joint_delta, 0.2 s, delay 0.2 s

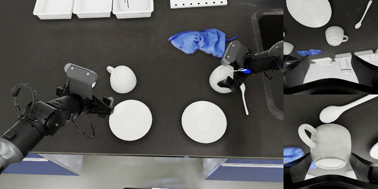R joints -2 130 -91 43 51 -97, 480 -217 56, 21 50 -84, -92 39 0, 86. L joints -21 72 -45 4 28 -3, 312 189 207, 60 -22 -76, 35 94 0, 86. Camera 13 -7 853, 43 9 -90, 6 -100 -7

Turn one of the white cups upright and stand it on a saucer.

R502478495493516530459 L507494529502411421460
